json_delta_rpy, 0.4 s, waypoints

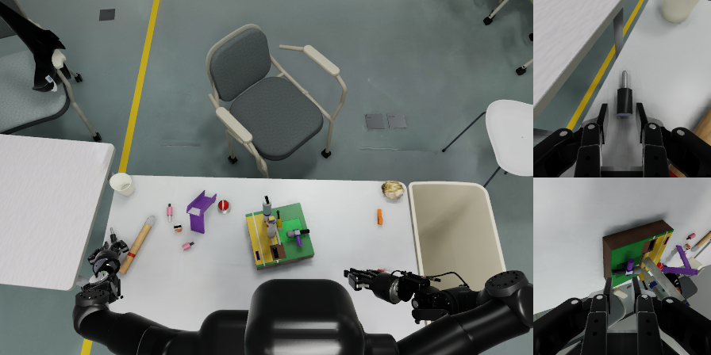R 239 -215 202, 37 59 -72, -33 81 49, 24. L 329 617 34, 64 30 -71, 42 -91 0, 33. Camera 28 29 1372, 41 3 -91, 6 -100 0

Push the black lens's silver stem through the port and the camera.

{"right": {"position": {"x": 0.2, "y": 0.2, "z": 0.2}, "grip": 0.27}, "left": {"position": {"x": 14.8, "y": 2.9, "z": -16.4}, "rotation": {"roll": -0.3, "pitch": -0.1, "yaw": -0.1}, "grip": 0.39}}
